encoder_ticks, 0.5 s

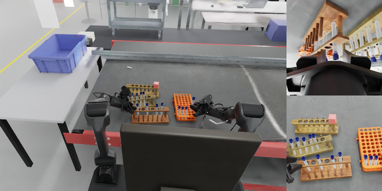R joints -8 83 -26 -63 -50 31, 342 -195 130, 74 59 -32, -63 77 -3, 11. L joints 6 88 -49 -65 47 104, 345 178 124, 43 -64 -64, 83 56 0, 36. Camera -548 135 927, 78 -2 -63, -2 -100 0
1953,2994,1750,1329,1477,2405,11,2112,3050,1489,1308,2584,3230,36

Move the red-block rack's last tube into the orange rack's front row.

1959,3027,1747,1345,1463,2401,0,2112,3050,1491,1308,2585,3230,36
